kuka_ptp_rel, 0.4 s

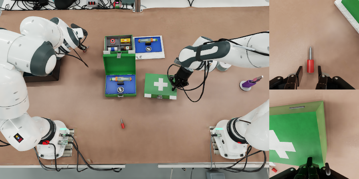R joints 46 6 -9 -146 46 133 9, 252 -209 88, -42 32 -85, -23 -94 -25, 0. L joints -44 32 30 -124 -54 158 63, 588 411 37, 21 -13 -97, -54 -84 0, 35. Camera -99 25 1034, 35 1 -94, 0 -100 -1

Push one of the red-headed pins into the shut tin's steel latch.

R: GRIP(0.2)
L: PTP_REL {A1 0.69, A2 0.87, A3 -0.97, A4 0.36, A5 -1.34, A6 0.75, A7 1.33}
L: GRIP(35.7)
